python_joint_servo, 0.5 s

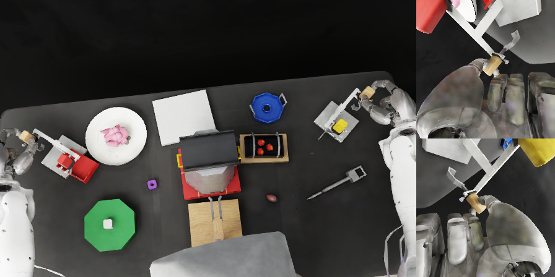R joints 23 -38 88 65 -101 1 -4, 558 -475 120, 67 42 -62, -53 85 0, 15, tips -38 -83 195, -37 -105 194, -19 -77 100, 0 -79 94, 19 -84 81. L joints 27 -42 77 66 -96 -3 -9, 580 438 119, 66 -44 -61, 55 83 0, 15, tips -40 86 193, -39 108 194, -17 76 101, 2 78 95, 21 81 85. Camera 181 25 1073, 32 -5 -95, -16 -99 0
right.servo_j([0.395, -0.672, 1.533, 1.128, -1.765, 0.025, -0.072])
right.gripper.move(0.015)
right.move_thumb(-0.038, -0.083, 0.195)
right.move_index(-0.037, -0.105, 0.194)
right.move_middle(-0.019, -0.077, 0.100)
right.move_ring(0.000, -0.079, 0.094)
right.move_little(0.019, -0.084, 0.081)
left.servo_j([0.464, -0.739, 1.344, 1.158, -1.668, -0.044, -0.161])
left.gripper.move(0.015)
left.move_thumb(-0.040, 0.086, 0.193)
left.move_index(-0.039, 0.108, 0.194)
left.move_middle(-0.017, 0.076, 0.101)
left.move_ring(0.002, 0.078, 0.095)
left.move_little(0.021, 0.081, 0.085)

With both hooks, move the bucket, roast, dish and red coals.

right.servo_j([0.335, -0.705, 1.576, 1.185, -1.737, 0.044, -0.080])
right.gripper.move(0.000)
left.servo_j([0.404, -0.783, 1.386, 1.219, -1.637, -0.030, -0.171])
left.gripper.move(0.000)
